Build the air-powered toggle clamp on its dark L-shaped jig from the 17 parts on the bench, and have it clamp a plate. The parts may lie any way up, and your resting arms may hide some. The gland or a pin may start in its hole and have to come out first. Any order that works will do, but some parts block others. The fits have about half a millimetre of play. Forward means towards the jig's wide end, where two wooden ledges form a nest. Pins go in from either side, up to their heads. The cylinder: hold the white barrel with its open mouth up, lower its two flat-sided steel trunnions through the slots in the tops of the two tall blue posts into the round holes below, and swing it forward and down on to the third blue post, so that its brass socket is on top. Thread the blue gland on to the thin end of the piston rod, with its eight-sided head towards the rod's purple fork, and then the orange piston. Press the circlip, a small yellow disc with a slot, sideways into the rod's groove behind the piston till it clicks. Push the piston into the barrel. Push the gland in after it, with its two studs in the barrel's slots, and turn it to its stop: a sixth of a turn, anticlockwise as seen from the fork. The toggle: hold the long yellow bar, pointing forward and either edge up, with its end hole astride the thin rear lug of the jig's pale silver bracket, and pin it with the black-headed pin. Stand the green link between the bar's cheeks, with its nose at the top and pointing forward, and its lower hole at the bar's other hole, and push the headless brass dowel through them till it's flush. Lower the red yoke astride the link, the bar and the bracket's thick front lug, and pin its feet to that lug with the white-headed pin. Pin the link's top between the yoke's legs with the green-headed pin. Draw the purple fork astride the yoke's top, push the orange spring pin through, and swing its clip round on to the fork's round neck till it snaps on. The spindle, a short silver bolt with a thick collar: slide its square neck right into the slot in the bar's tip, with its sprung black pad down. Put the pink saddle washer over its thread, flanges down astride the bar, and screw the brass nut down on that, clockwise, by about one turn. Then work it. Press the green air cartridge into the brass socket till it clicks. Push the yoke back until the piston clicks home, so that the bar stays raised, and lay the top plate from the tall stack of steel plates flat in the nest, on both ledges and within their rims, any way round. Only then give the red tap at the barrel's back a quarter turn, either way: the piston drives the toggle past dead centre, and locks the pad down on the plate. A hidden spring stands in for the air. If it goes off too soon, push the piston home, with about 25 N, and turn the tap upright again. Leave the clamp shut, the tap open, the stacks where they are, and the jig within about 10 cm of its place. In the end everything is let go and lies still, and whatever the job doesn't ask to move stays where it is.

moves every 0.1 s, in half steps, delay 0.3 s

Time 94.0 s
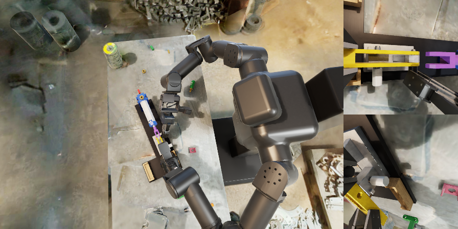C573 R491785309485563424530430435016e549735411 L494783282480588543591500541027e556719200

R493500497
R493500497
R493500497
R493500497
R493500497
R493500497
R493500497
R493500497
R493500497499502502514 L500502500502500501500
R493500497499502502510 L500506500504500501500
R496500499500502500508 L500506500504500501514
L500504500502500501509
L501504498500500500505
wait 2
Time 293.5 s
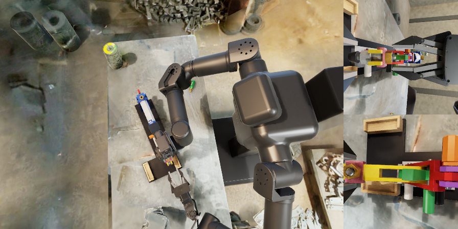C573 R497768277508598481590502544034e511715360 L503779263460519589591501541036e585720190

R493454512
R494442528499496502500
R498444540499494502500
R508452574500484504505
R520456600499474508505
R528464618498462510500
R533468622498452512500
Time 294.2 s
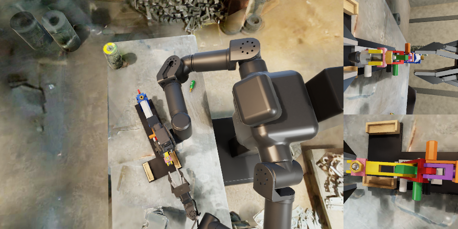C573 R497757285508598482588502548035e509708369 L503779263459519589591501541036e585720190

R534474620499448515500e550462651
R533482615499446515500e566458643
R529488605501446515500
R528494596501448515500
R529500588499448513500
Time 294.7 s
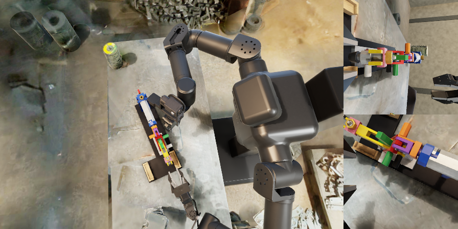C573 R505750315504599483560511579038e516701403 L503779263459519589591501541036e585720190

R526504585499450513500
R525508582499450513500
R525512580501450513500
R525518582501448513500
R528522583501446513500
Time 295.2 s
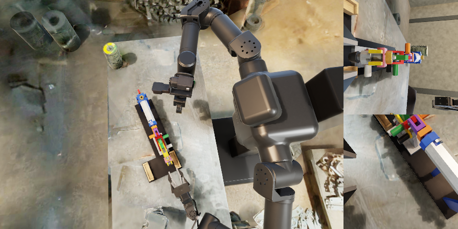C573 R513749338500599483512516598038e537691429 L503779263459519589591501541036e585720190

R527528587501448513500
R529530586501446513500
R527532581501450513500
R525532576501454513500
R523530564502460511500
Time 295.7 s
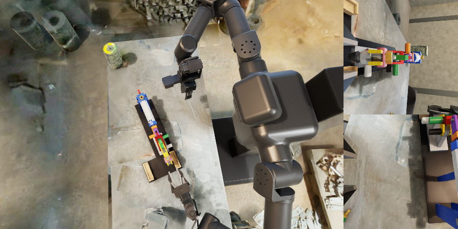C573 R520754358495598481460515590038e556683439 L503779263459519589591501541036e585720190

R522528555502466507500
R521526546500472506500
R520526544502476507500
R521528540500476504500e555468497
R524530539500476504500e551460496
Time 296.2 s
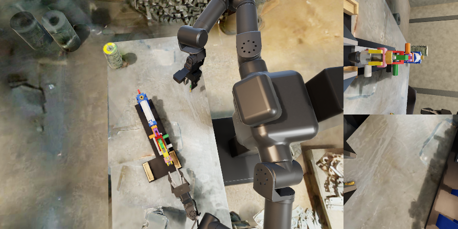C573 R526763375493597479427510568038e572677442 L503779263459519589591501541036e585720190

R528538549501476503500
R534546551501476503500
R538560564501476503500
R540570571501476503500
R538568568503482499500
